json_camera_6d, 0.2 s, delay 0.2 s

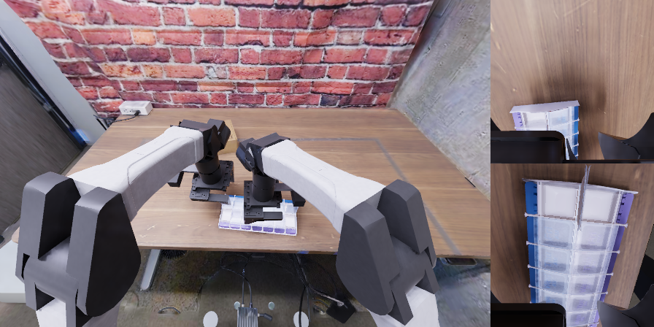R 4 140 571, 1 69 73, 0 73 -69, 73. L -45 84 580, 2 55 83, 9 -83 55, 74. Camera 544, -2 -69 -73
{"right": {"position": [0.004, 0.140, 0.571], "rotation": [1.000, -0.005, -0.011, -0.004, 0.728, -0.685], "gripper": 0.073}, "left": {"position": [-0.045, 0.084, 0.580], "rotation": [-0.996, -0.067, 0.063, 0.090, -0.831, 0.549], "gripper": 0.074}}

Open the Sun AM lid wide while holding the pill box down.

{"right": {"position": [0.015, 0.166, 0.581], "rotation": [0.997, -0.052, -0.050, -0.001, 0.682, -0.731], "gripper": 0.074}, "left": {"position": [-0.052, 0.111, 0.578], "rotation": [-0.996, -0.064, 0.069, 0.094, -0.677, 0.730], "gripper": 0.074}}
